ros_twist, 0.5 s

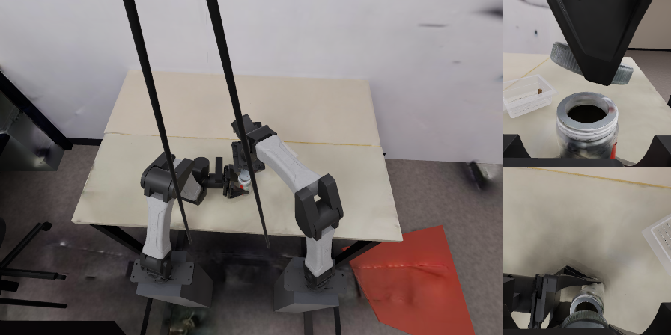R 325 -5 152, 27 20 -94, 22 -96 -15, 48. L 330 -4 30, 10 -99 -12, -100 -10 1, 44. Camera -127 -39 996, 49 2 -87, 5 -100 1

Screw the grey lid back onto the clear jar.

right_twist: {linear: {x: 0.010, y: 0.008, z: -0.051}, angular: {x: -0.02, y: 0.01, z: 0.00}}
right_gripper: {position: 0.004}
left_twist: {linear: {x: 0.000, y: 0.000, z: 0.000}, angular: {x: 0.00, y: 0.00, z: 0.00}}
left_gripper: {position: 0.000}
